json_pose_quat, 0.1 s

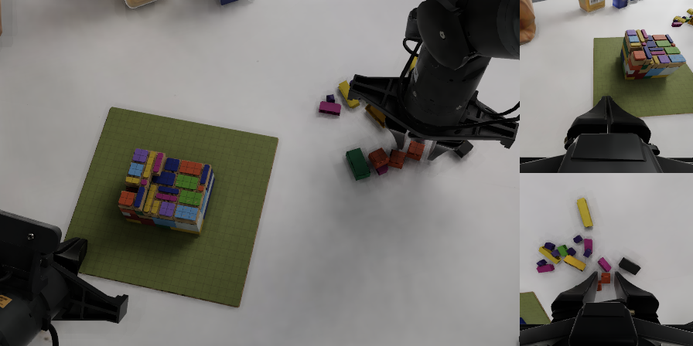R 282 -238 18, 0 -1 -100, -59 -80 1, 27. L 265 136 14, 60 -38 -70, -54 -84 0, 0. Camera 8 -3 688, 39 -9 -92, -27 -96 -2
{"right": {"position": [0.282, -0.238, 0.018], "rotation": [0.003, 0.950, -0.313, 0.000], "gripper": 0.027}, "left": {"position": [0.265, 0.136, 0.014], "rotation": [0.109, 0.886, -0.257, 0.369], "gripper": 0.000}}

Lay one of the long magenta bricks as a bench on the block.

{"right": {"position": [0.282, -0.236, 0.014], "rotation": [0.002, 0.951, -0.311, -0.001]}, "left": {"position": [0.265, 0.136, 0.013]}}
